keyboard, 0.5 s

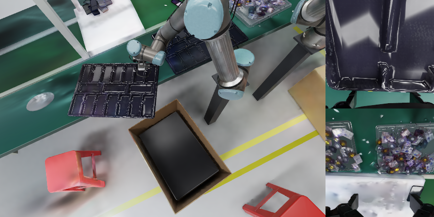R 777 494 1158, -18 88 45, -91 3 -42, 87. L -210 906 713, 1 91 42, -100 -1 3, 88. Camera 918, -10 92 37, 99 11 0

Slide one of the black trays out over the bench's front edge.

L> d3 s14 e2
